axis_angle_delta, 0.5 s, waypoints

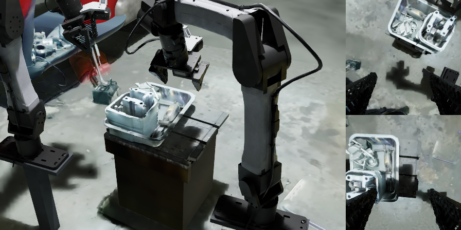R 213 -40 181, 35 -3 -94, -6 -100 1, 93. L 273 261 216, 12 -35 -93, -94 -34 1, 93. Camera -677 -364 751, 76 30 -58, 36 -93 0

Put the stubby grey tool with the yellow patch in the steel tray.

right position: -0.2 -0.5 0.5; rotation: -0.44 -0.85 -0.28 0.5; gripper: 9.4
left position: 0.0 0.0 0.0; rotation: 0.39 -0.65 -0.65 0.1; gripper: 9.4
